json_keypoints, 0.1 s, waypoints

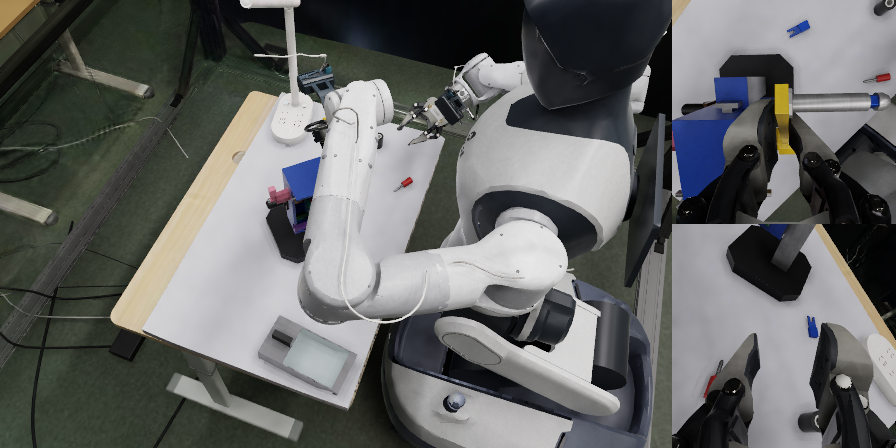R 286 -202 166, 56 79 -26, 79 -41 46, 39. L 409 -11 316, 37 -38 -85, -72 -69 -1, 7. Camera 110 743 1244, 19 -51 -84, -94 -35 0
{"right": {"points": [219.0, -296.2, 197.5, 263.1, -189.6, 153.1, 309.3, -213.8, 179.9]}, "left": {"points": [364.5, 34.4, 418.0, 399.2, -20.4, 316.1, 418.7, -1.8, 316.3]}}

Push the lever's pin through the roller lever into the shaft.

{"right": {"points": [196.0, -304.4, 166.0, 234.6, -204.5, 104.0, 285.3, -233.1, 118.7]}, "left": {"points": [364.7, 35.5, 417.2, 401.0, -18.2, 315.7, 415.5, -4.4, 315.6]}}
